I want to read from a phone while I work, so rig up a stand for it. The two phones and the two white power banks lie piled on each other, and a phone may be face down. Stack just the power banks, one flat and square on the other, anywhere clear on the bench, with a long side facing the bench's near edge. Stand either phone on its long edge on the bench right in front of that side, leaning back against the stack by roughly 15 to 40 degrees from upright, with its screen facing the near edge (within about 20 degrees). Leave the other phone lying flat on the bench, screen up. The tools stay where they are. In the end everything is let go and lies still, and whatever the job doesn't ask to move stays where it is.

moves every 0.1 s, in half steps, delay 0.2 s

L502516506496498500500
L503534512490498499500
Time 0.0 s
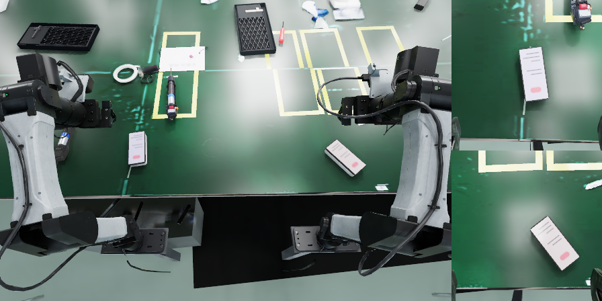C562 R580637349499588547600502499098 L402638349498588548600500504098

L504576528476492496500
L507610547466488496500
L508640559458484495500
L507652563456482497500
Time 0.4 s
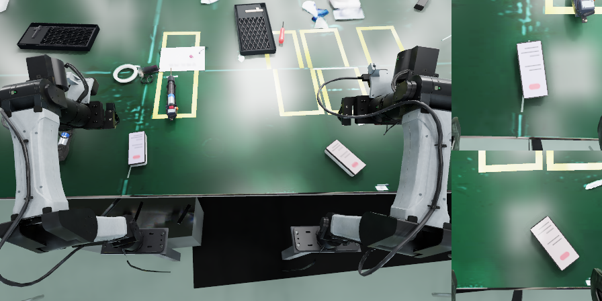C562 R580637349499588547600502499098 L403644350499591541600499504098

L506642561460482497500
L506634559464482497500
L503612542470484500500
L504596526474488500500
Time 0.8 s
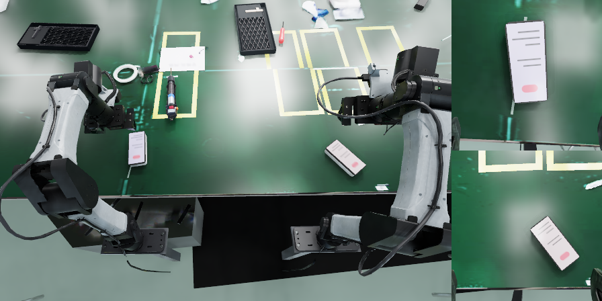C562 R580637349499588547600502499098 L405669359501599515599497511098

L503566510484492501500
L502546500488494501500
L500528496492496501500
L500516494492498501500
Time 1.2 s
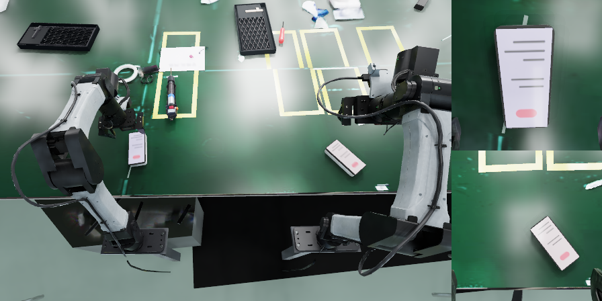C562 R580637349499588547600502499098 L406684364501600503599498516098

L501512492492498501500
L501510492492498501500
L501510492494498502500
L503510492494498502500
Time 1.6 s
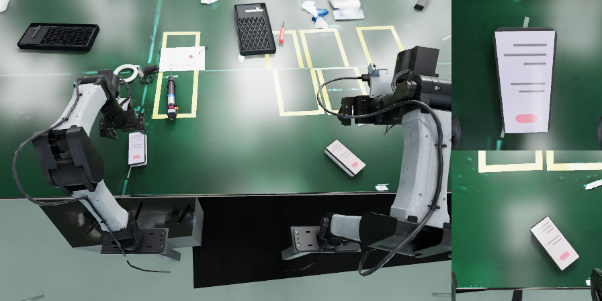C562 R580637349499588547600502499098 L405685364501600503599498517098

L503508490494498502500
L503508490492498501500
L503508490492500501500
L501508490492500501500
L501508490494500502500
L501508490494500502500
L503508490494500502500
L503508490492500501500
L501506490492500501500
L501526486492500499500
L501546482494498500500
L501564480494498500500
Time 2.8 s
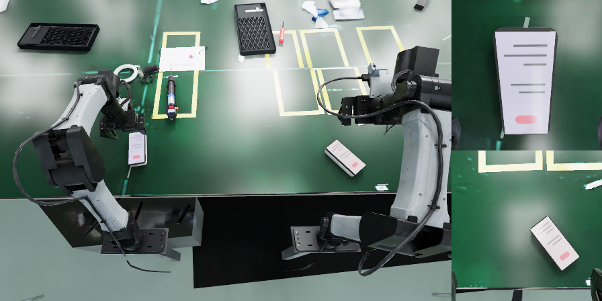C562 R580637349499588547600502499098 L405686364501600503599499517098

L499560484
L498546496
L498538502
L500530502
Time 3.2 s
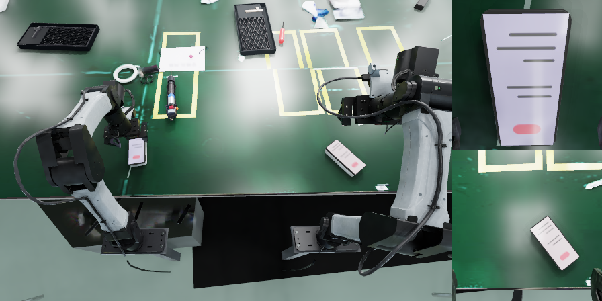C562 R580637349499588547600502499098 L406695361501600499599499517098

L500526498
L500526496
L500528494
L500528494494498500500
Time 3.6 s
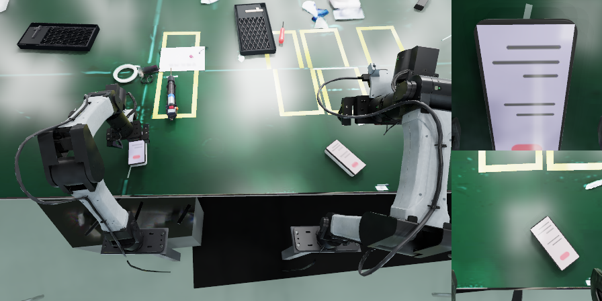C562 R580637349499588547600502499098 L406699362501600502599499517098

L501524492494498500500
L501522492494498500500
L501522490494498500500
L501518490492498499500
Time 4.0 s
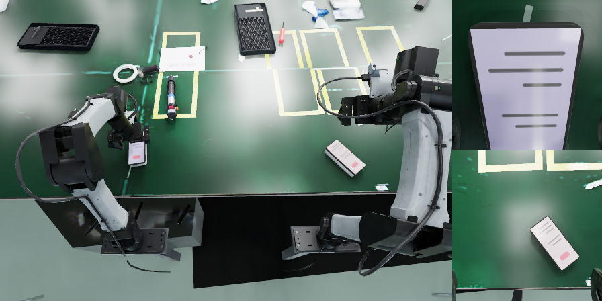C562 R580637349499588547600502499098 L406701362501600503599499517098

L501516488492498499500
L501512488492498499500
L501510488494498500500
L499510488494498500500
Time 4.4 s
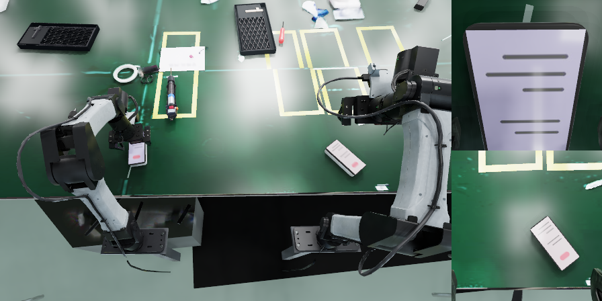C562 R580637349499588547600502499098 L406702362501600502599499517098

L501508488492498499500
L501508488492498499500
L501506490494500500500
L501506490494498500500
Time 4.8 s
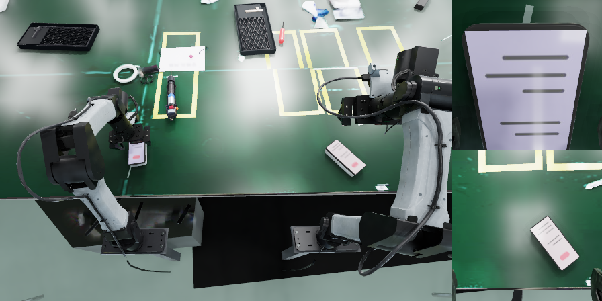C562 R580637349499588547600502499098 L406703362501600503599499517098

L501506490494498500500
L501508490494498500500
L501506490494498500500
L501506488494498500500
L501508486492498499500
L501510482492498499500
L501512482492498499500
L501512480494498500500
L501506488494498500500
L500500496
L500496500
L500496500
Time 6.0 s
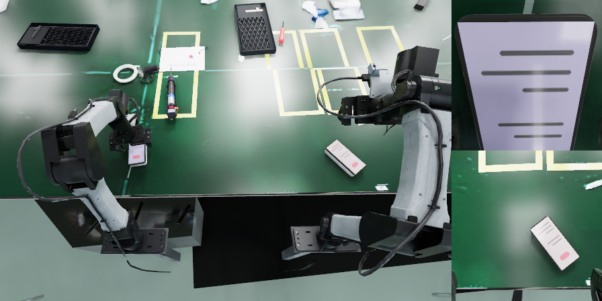C562 R580637349499588547600502499098 L406704361501600502599499517098

hold
L500498496
L498498496
L498498496
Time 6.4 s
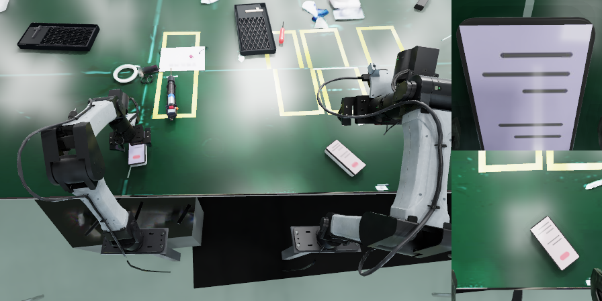C562 R580637349499588547600502499098 L406704362501600502599499517098

L500500496
L500500496
L500500496
L500500496
L500500496
L500500496
L500500496
L500500494
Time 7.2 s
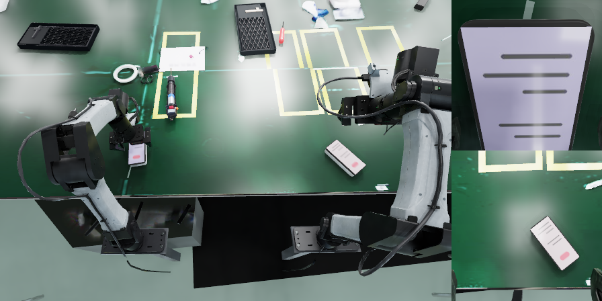C562 R580637349499588547600502499098 L406704362501600501599499517098

L500500496498500502460
L498500498500500502460
L498500500500500502471
L498500500500500500488
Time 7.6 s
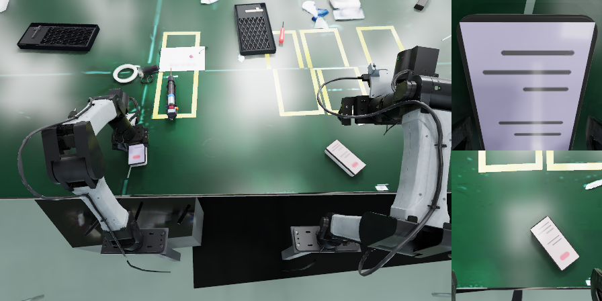C562 R580637349499588547600502499098 L406704361501600500598499518073

L498500500500500500488
L498500500500500500488
L499472510506502500490
L499444520514502503490
L481426519514502503490
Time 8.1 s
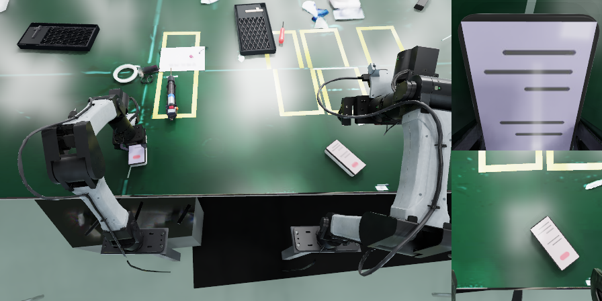C562 R580637349499588547600502499098 L406704361501600500598499518064

L463416513512502503490
L420436502506502502490
L378462495500502502490
L358486492
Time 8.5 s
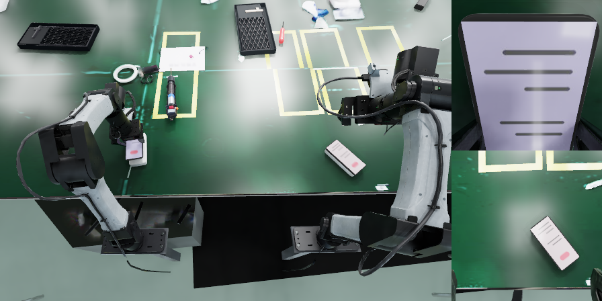C562 R580637349499588547600502499098 L403698364501600502598499518064

L360506492498508502490
L407540489494512500490
L447560486494514498490
L480560493498514500490
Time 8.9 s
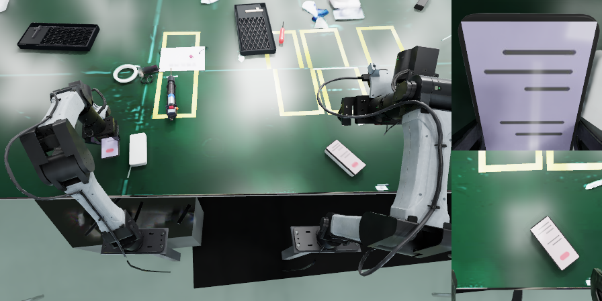C562 R580637349499588547600502499098 L381696363500600502597499523064

L494556500502512500490
L500540502504508500490
L497526508506506500490
L499514508506506500490
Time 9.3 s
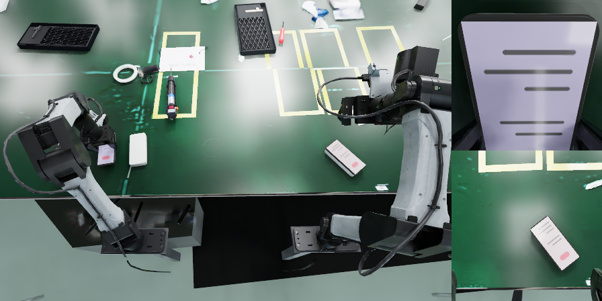C562 R580637349499588547600502499098 L377705361502600497598499520064

L500508506504506500490
L502506502
L502506500
L502506500
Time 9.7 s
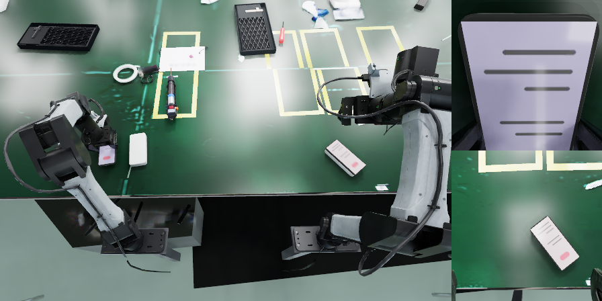C562 R580637349499588547600502499098 L376706362501600499598499519064

L502506498
L502504500
L502504500
L502504498
L502504500
L502504500
L502504500
L502504500
L502504498
L502504498
L502504498
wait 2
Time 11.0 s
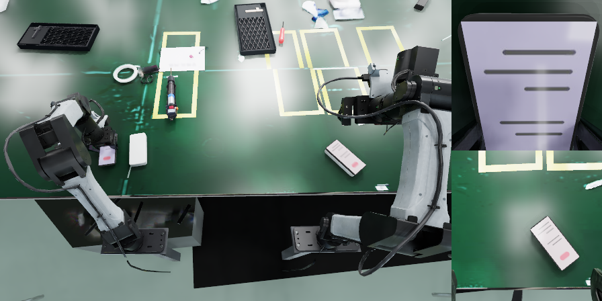C562 R580637349499588547600502499098 L376707362501600499599499517064

hold
hold
hold
hold
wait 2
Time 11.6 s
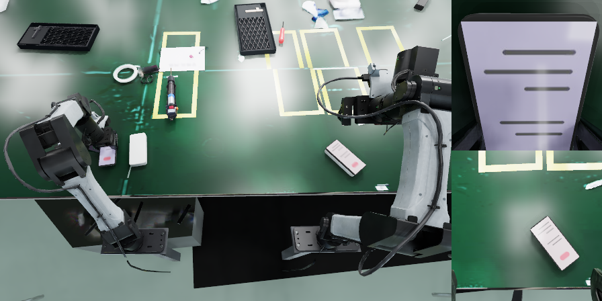C562 R580637349499588547600502499098 L376708361501600499599499517064

hold
R506518500494494498500 L500500500
R512536501490486495500 L500502500
R530584504477470492500 L500508500
R543620509467454488500 L500514500
R551648514459440485500 L500514502
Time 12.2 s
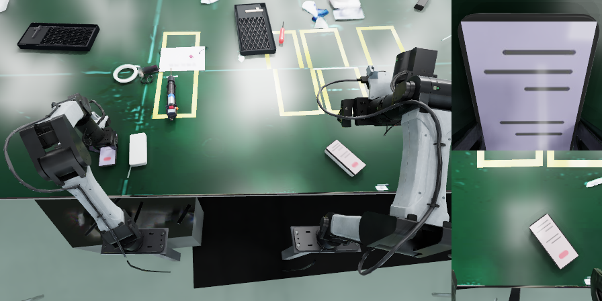C562 R581640349498590544600501502098 L376708361501600499599499516064

R553656518457428483500 L500514502
R555652516459424483500 L500514500500500500514
R561650515461424481500 L500512500500500500510
R555624510469434482500 L500508500500498500517
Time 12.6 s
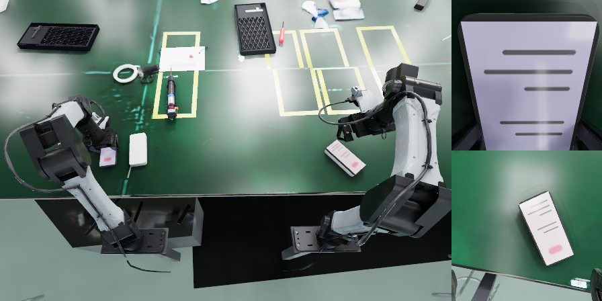C562 R589664349494598519596501527098 L376709361501600499599499516065

R548600506475444484500 L498506498500498500509
R532554504487462487500 L498484498500498500506
R518524497493476491500 L498462498
R511508493494488496500 L514434499502498502500
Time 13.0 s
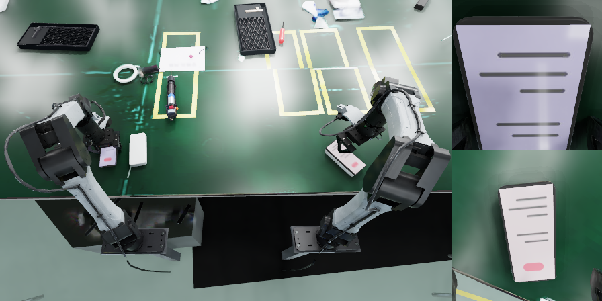C562 R596684352498600501584501554098 L377709362502600500599499516082

R505506490494492500500 L530404502506500502500
R501506488494496500500 L572388505514500505506
R501506488494496502500 L610380508520500505506
R501506488494498502500 L634392506522498504507
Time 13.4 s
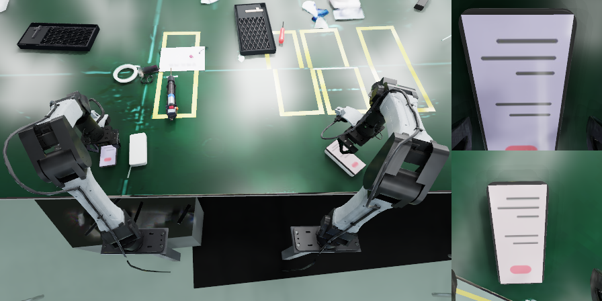C562 R598686353501600501581499559098 L379703361501600500599499516083

R499506486494498502500 L637410494518494501505
R499506486494498502500 L599458487506490498500
R499506486492498501500 L565496487498488498500
R499506486492498501500 L529526486490488499500
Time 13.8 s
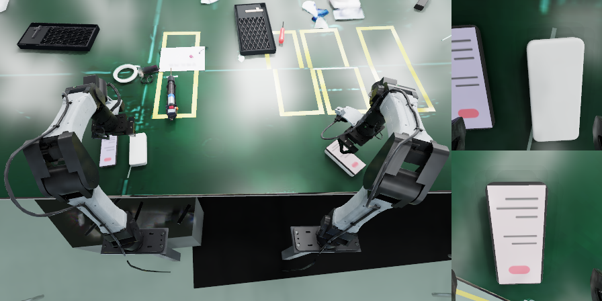C562 R598686353501600501580498560098 L399686364499599513600500510092

R499506486492498501500 L509536487488488499500
R499506486492498501500 L500526496492490499500
R499506486492498501500 L500520498494494500500
R499504486492498501500 L500514500
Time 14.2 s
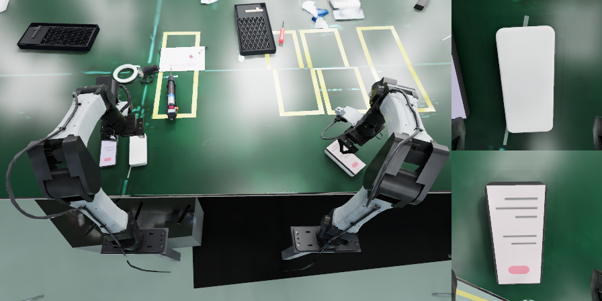C562 R598686353501600501580498560098 L405688362500600509599499513092

R497504486494500502500 L500510502
R497504488494500502500 L500510500
R497502488 L500508500
R497502488 L500508500
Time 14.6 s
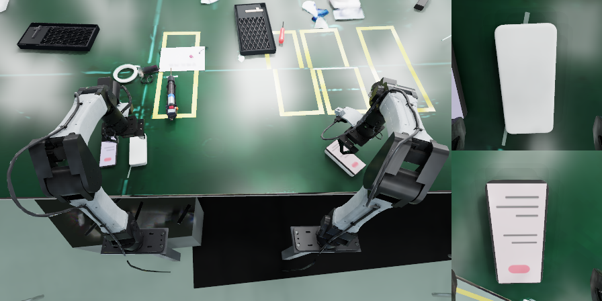C562 R598686352501600500580499560098 L405688362500600509599499514092

R497502488 L500508500
R497502490 L500508502
R497502490 L500508500
R497502490 L500508500
R499502492 L500508500
R499502492 L500508500
R499502492 L500508502
R499502492 L500506502
R499502492 L500504500
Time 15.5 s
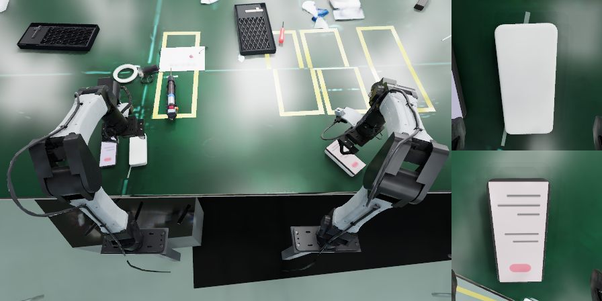C562 R598686352501600500580499560098 L405689362500600508599499515092

R498502494
R498502494
R498502496
hold
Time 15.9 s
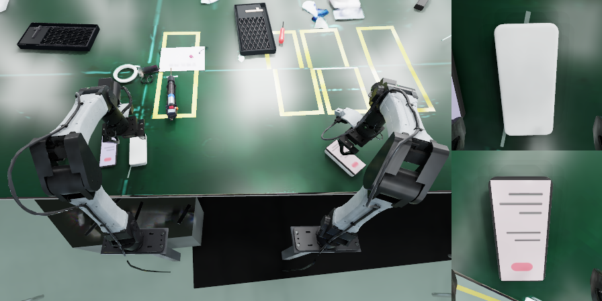C562 R598686351501600499580500560098 L405689362500600508599499515092

hold
R498518500 L500514498
R498532500 L500530494500498502500
R498554504 L500550494
R499562512 L500554498502496502500
R501560518506502498500 L498550506506496502500
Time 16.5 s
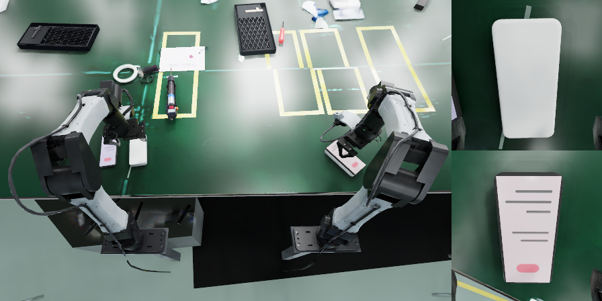C562 R597689349500600496580503560098 L406693360500600506599499516092

R502548524508502497500 L497544512506498502500
R504534526510502497500 L497536516506498502500
R504526524510502497500 L497530518
R504522522508502497500 L497526514
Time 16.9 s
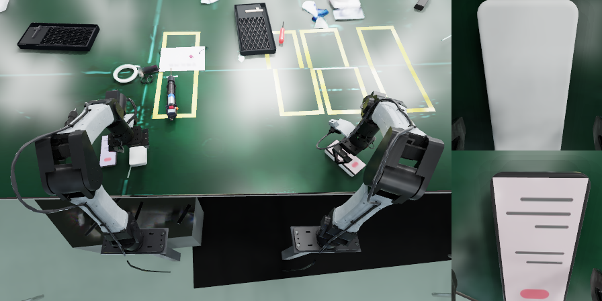C562 R597698348499600494580504560098 L406701359500600506598499517092

R503518518508502499500 L497518510
R503516516506502498500 L497516508
R501514514506502498500 L497516508
R501514514 L498518506
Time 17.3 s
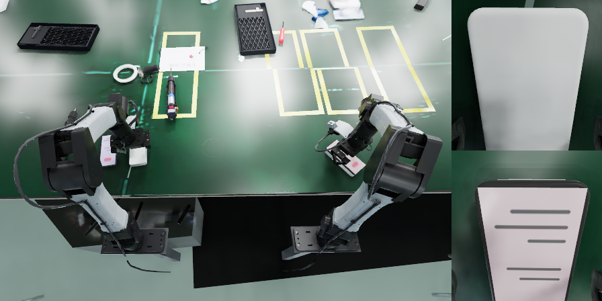C562 R597702349500600496580503560098 L406705360500600507598499518092

R499512514 L498514504
R499508512 L498512504
R499506514 L498510504
R501504512 L498508502
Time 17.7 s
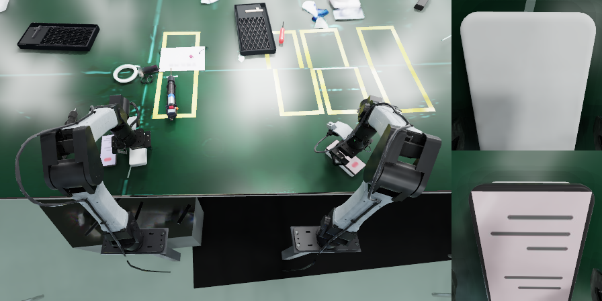C562 R597703350500600496580502560098 L406707361500600508598499518092

R499504512 L498506502
R499504510 L498504502
R499504510
R499502510
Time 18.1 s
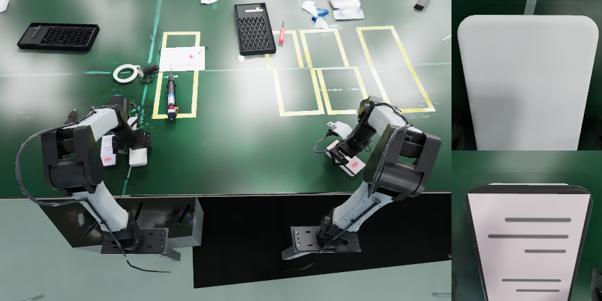C562 R598704350500600497580502560098 L406708361500600508598499518092

R499502510
R499502510
R499502510
R499502510
R499502510
R499502510
R500502506
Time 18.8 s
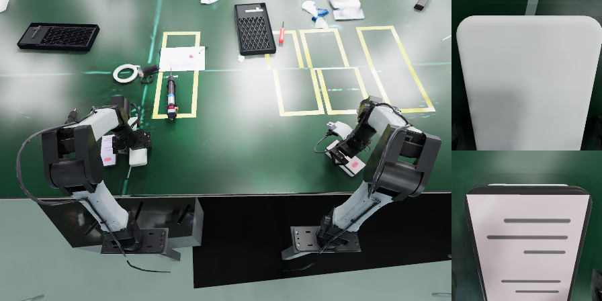C562 R598704350500600497580502560098 L406708361499600508598499518092

R498500504
R498500504
hold
hold
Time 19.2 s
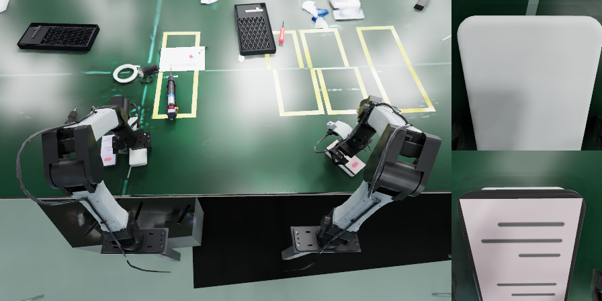C562 R598704351501600498581501559098 L406708361499600508598500518092

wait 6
R498500502500500500460 L500498500500500500460
R498500502500500500460 L500498500500502500460
R500498500500500500471 L500498500500500500475
R498498500500500500488 L498498500500500500488
R498498500500500502488 L498498500500500500488
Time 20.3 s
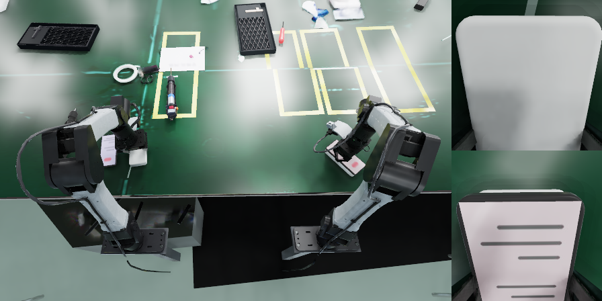C562 R598704351501600498581501559064 L406708361499600508598500518062

R498498500500500502488 L500498500500500500488
R501472510506500498490 L497470512506500500490
R507446519512500497490 L496442522514500501490
R503418518512502497490 L498414522514502501490
R499394516512502499490 L503388520514504501490
R477390516514514505490 L531384516514520501490
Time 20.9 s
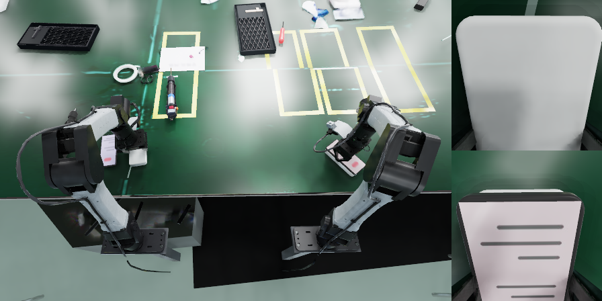C562 R598703352501600498581500559064 L406708361499600507598500518062

R453402515511524511490 L558390508514534501490
R427426515509540521490 L600422499510558501490
R410442519508550527490 L625450493506572498490
R406448527510558529490 L637470494502582498490
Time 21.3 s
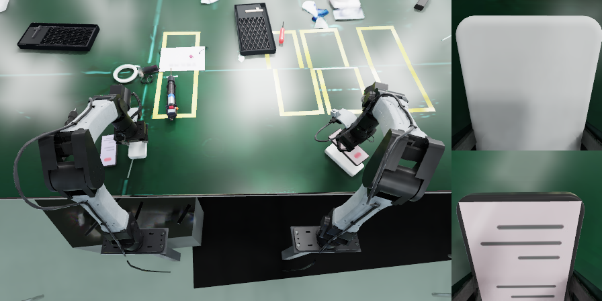C562 R595691356500600503584499554064 L411697364499599510600500508062

R405444533514564531490 L638478500502584498490
R405440541516566531490 L636478506504586496490
R407438543518568531490 L638480510504586496490
R408438547518568531490 L640480506504586494490
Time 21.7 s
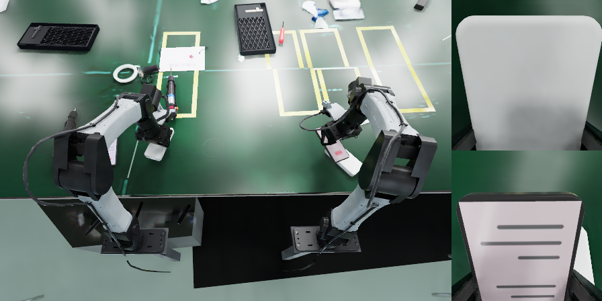C562 R580689359488599504594510532064 L432696362501600507594501467062

R408442547520568532490 L642476506505586492490
R425448543518560527490 L642474502505588492490
R439454538516550523490 L642474500505588492490
R466462526513536517490 L642474498503588492490
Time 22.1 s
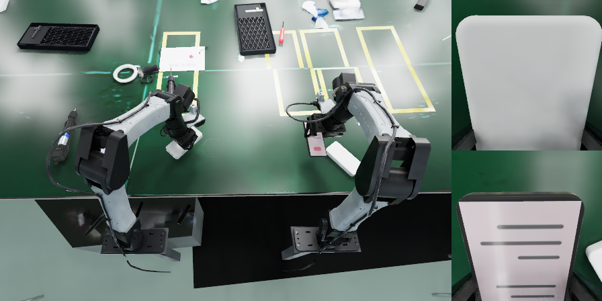C562 R566685363479597511598521503064 L455697363504600506571501429062

R483468519511524511490 L643474496501590492490
R493470516514514507490 L631482496501584492490
R495470514514506505490 L621488493498580494490
R495470512514502503490 L579514488496560496490
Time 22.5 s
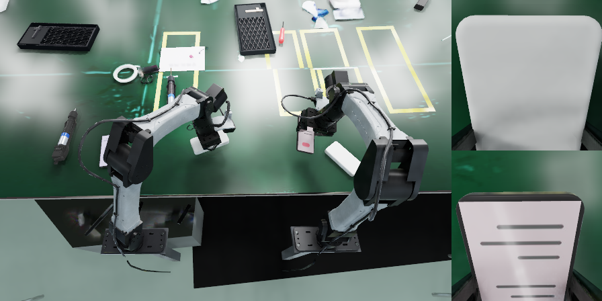C562 R560683366475596516595527487064 L478697364507600504533501406062

R495468512514500503490 L547536485494542496490
R497468512516500503490 L517542487494524496490
R497468512516500503490 L506540494496512494490
R497468512516500503490 L508524503501506492490
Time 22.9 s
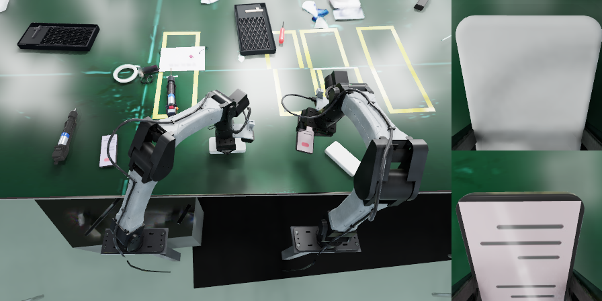C562 R560684366475596516595527484064 L492703362506600499504499400062

R497468512514500503490 L510508505503504490490
R500482506508500501490 L510494505503504492490
R504496498500500498490 L506494504501504492490
R504496498 L506492504501502492490
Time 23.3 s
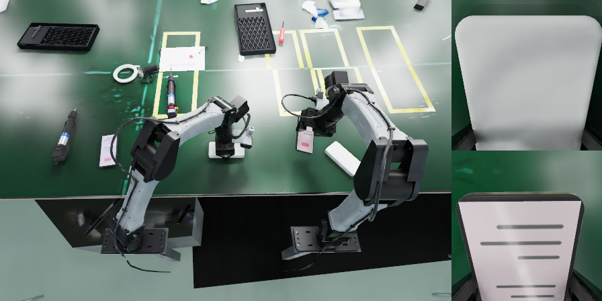C562 R560684366475596516595527484064 L491708361505600497502497400062

R504496498 L506492504501502492490
R504494500 L506492504501502492490
R504494502 L506492504501502492490
R504494502 L508492505501502492490
R504494502 L508492505501502492490
R504494502 L506492504501502492490
R504494502 L506492504501502492490
R504494502 L508492505501504492490
R502494502 L506492504501502492490
R502494502 L506492504501502492490
